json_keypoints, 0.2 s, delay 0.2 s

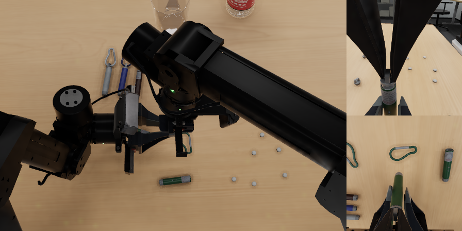R 265 33 121, 0 12 -99, -100 0 0, 3. L 265 41 76, 0 -100 -9, -100 0 1, 13. Camera 0 2 864, 35 4 -94, -2 -100 -5
{"right": {"points": [265.4, 18.3, 239.7, 276.6, 33.3, 120.7, 253.9, 33.2, 120.7]}, "left": {"points": [264.8, 160.3, 87.1, 248.6, 40.8, 76.1, 281.3, 40.9, 75.9]}}

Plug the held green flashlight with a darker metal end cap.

{"right": {"points": [265.3, 20.6, 237.9, 275.3, 34.2, 118.7, 255.3, 34.2, 118.7]}, "left": {"points": [264.7, 160.3, 86.8, 254.8, 40.9, 75.7, 274.8, 40.9, 75.6]}}
